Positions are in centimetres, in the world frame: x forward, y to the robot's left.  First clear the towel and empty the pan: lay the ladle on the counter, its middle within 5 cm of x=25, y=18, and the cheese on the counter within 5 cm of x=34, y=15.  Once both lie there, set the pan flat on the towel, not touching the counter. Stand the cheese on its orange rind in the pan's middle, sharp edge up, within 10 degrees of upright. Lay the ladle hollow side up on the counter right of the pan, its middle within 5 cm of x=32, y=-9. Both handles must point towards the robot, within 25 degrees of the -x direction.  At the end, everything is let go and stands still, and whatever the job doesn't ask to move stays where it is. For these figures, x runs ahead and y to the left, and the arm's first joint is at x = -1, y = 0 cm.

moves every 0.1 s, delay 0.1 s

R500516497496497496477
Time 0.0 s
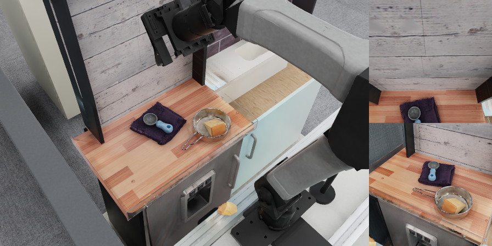C551 R493617391452566558578501563073

R499533494492493492477
R497552488488486487489
R495571483484481482509
R497585478481477479500
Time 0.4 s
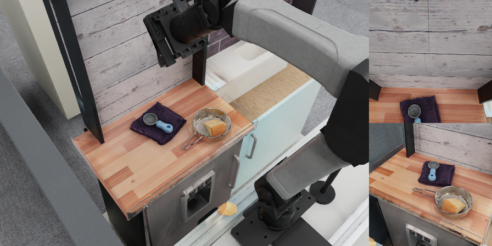C551 R492624391453572551573499569050

R499589474479475477500
R501581474481476479500
R502573476483477481500
R503552482488483486500
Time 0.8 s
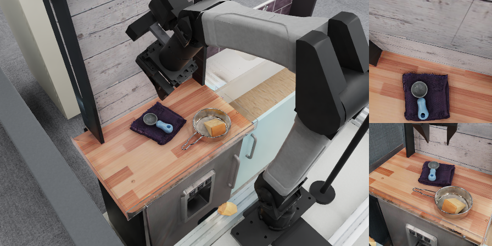C551 R490645387460587529556498583050

R504536488492488490500
R505524490494492494500
R505520490494495495500
R505519489494496496500
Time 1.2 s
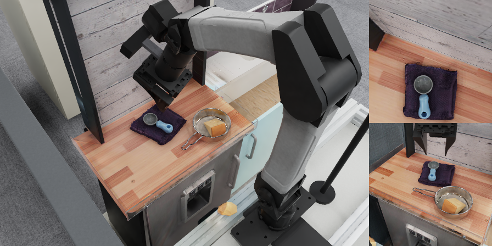C551 R490650386462590524549498587050

R505518489494497496500
R505517489494497496500
R505518489494498496500
R505516490495498496500
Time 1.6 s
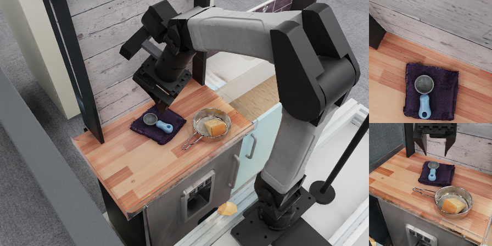C551 R490651386462590522548498588050

R505512492496499497500
R502506495
R501502497
R500501499
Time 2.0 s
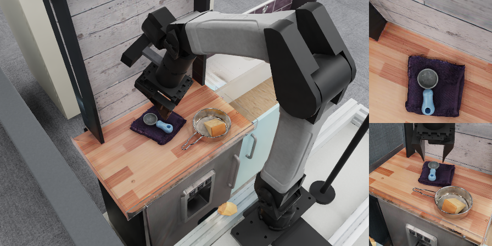C551 R491654384465592519547500588050

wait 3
R499509498499500499500
R499519497499500498500
R495528499
R492531502
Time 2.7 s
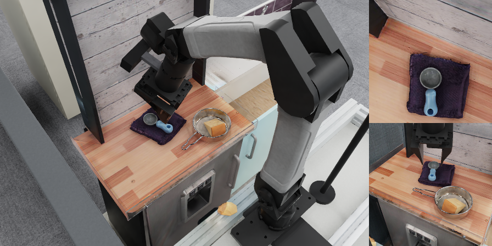C551 R490658383466592517546501589050

R491529505
R492526505
R494520505
R495514505501503499500
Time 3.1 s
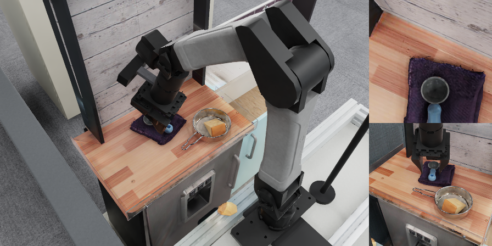C551 R487668383466593515544501590050

R494507507502503500500
R492502510503503502500
R494499510503503502500
R496498508502503501500
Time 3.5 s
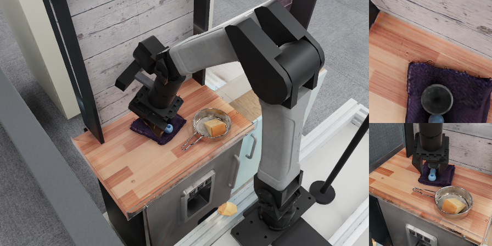C551 R485671384465592515544501590050

R498498507502503501500
R497497507502503501500
R497497507502503501500
R497496507502503501500
R498497507502503501500
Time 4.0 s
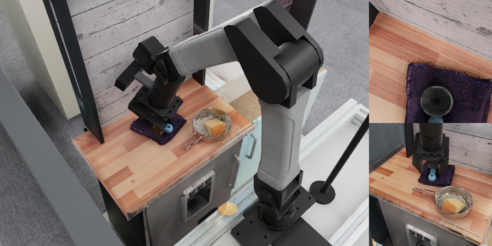C551 R485672384465592515545502590050

R498497507
R498497505
R499497504
R499497504
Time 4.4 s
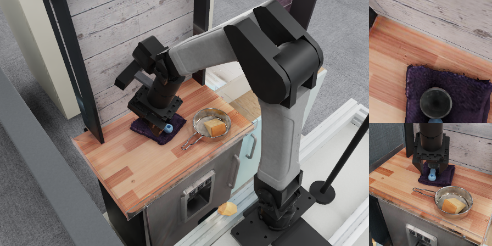C551 R485672384465592516546502589050

R498497504
R498497504
R498497503
hold
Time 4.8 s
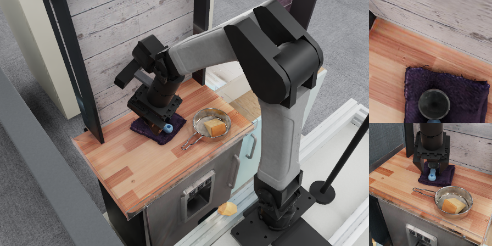C551 R485671385465592517546501589050

hold
hold
R500500500500499500493
R500500500500499500493
R500500500500499500487
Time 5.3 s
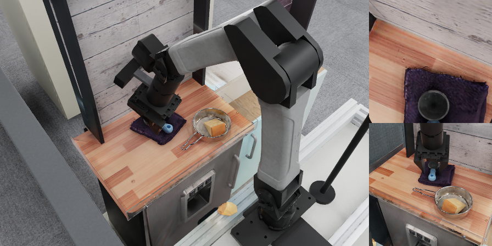C551 R484671385465592517546501589040

R500500500500499500487
R500500499500499500487
R500500499500499500487
R500500499500500500487
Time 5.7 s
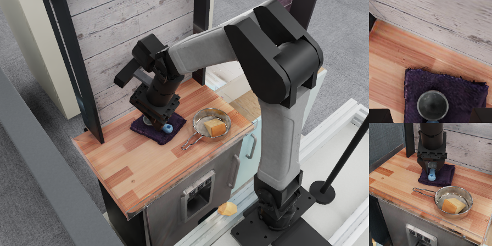C551 R484671385465592517546501589016

R500500500500500500491
R501500500500500500494
R500500500500500500491
R500500499500500500495
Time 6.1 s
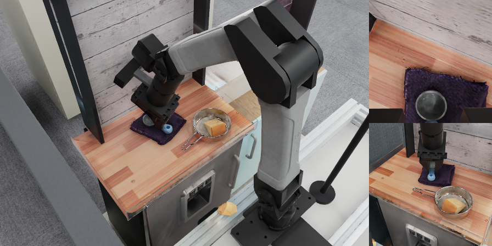C551 R484671385465592517546501589015

R500500499500500500495
R498490502501500501495
R496480505503500503490
R496471505503500503490
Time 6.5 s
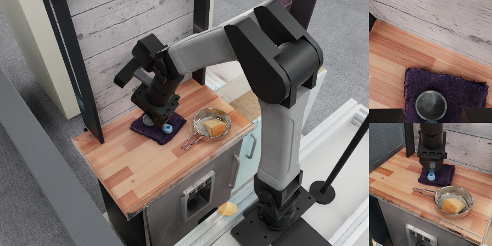C551 R484670386465592517546501589015

R497465504503500503490
R499469501502500502490
R500475500501500501490
R501484499
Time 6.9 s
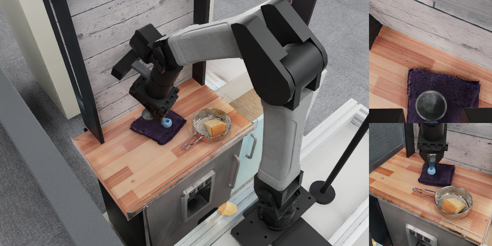C551 R484664386465592516546501589015

R500488500
R499489501
R499489501
R499490501
R499490500
R499490501
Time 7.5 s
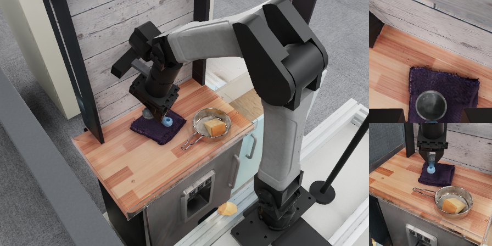C551 R485663385466593516546502589015

R499492501
R499495501
hold
hold
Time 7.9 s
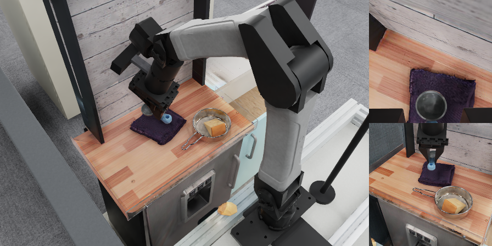C551 R484661386465592517546501589014

hold
R500505485500502499490
R500508471499505497490
R496510451499510497490
R494513438497515497490
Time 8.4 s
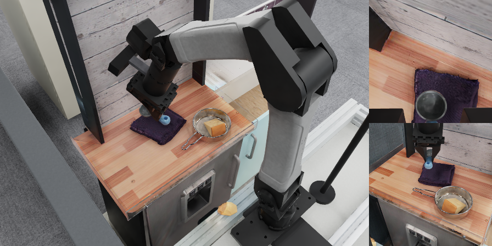C551 R482660380465592519547499588014

R493516432497520497490
R492517434498525497490
R495526437499528496490
R498535441500531495490
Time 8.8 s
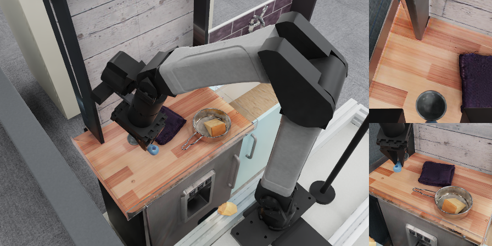C551 R477661360468592522555500583014

R503539455500528495490
R505540468500525495490
R510535484500519494490
R513528493500513494490
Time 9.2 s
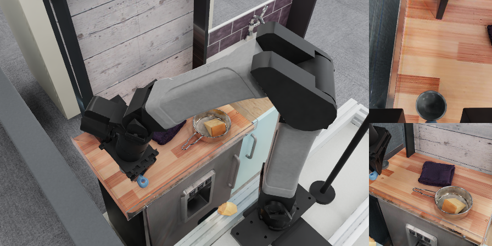C551 R473667345474592528571499570014

R507522500501508498490
R500520501501505501490
R504520499500504498490
R511521497499503495490
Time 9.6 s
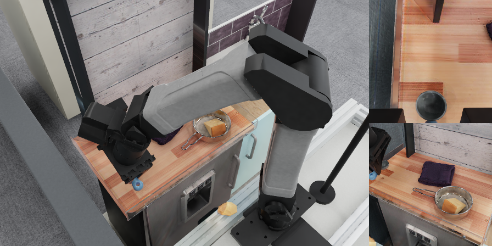C551 R470668345471590532576502565014

R514522497498502494490
R514521497498501494490
R514521497499501493490
R515521496498501493490
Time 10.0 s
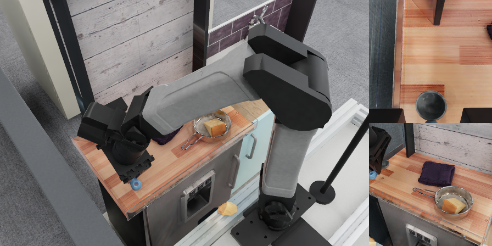C551 R470669345471590532577502564014

R513517497499501494490
R507510498499501497490
R502503499
hold
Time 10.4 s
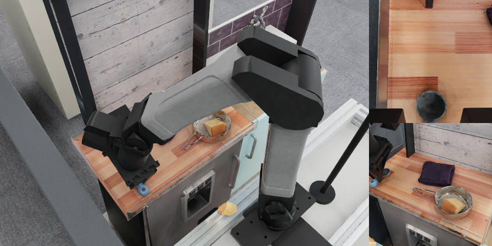C551 R473673345476592531578499563014

hold
hold
hold
R500500500500500500534
R500500500500500500534
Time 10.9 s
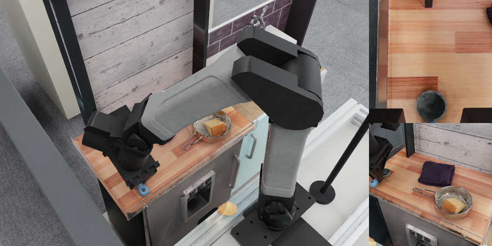C551 R474673344476592531578499563020

R500500500500500500529
R500500500500500500507
hold
hold
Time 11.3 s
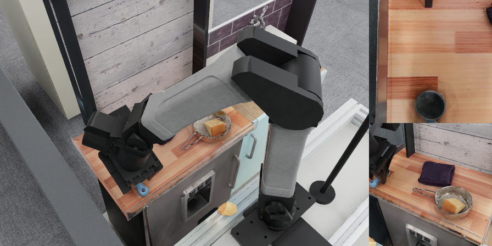C551 R474673344476592531578499563049

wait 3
R493487501501500503500
R487475503502500506500
R490465505501500506500
R490454508500501507500
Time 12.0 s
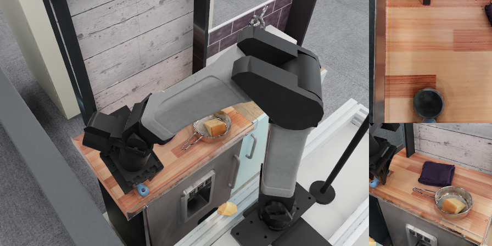C551 R475673344479593531578497563048

R499449520498502506508
R510451529496503505508
R527460541493503502500
R536466545490502500500
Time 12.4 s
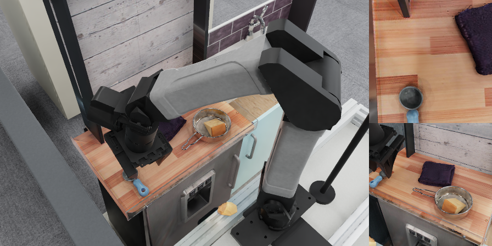C551 R482662352484594529583497556057

R541474548488500498500
R542480548486499498500
R542482549487497498500
R543486550487497498500
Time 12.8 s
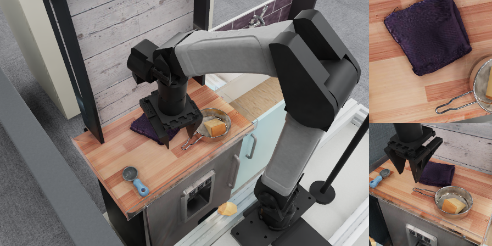C551 R499658367495598517588497548056

R540488548488496498500
R538488546490496499500
R527491533492495500500
R519495520494494501500
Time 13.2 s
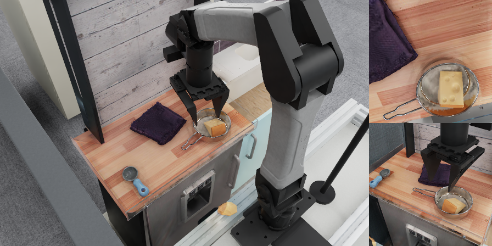C551 R517657382503600501590497543056

R507496510497494502500
R499494507499495503500
R496492507500497504500
R496492507500498504500
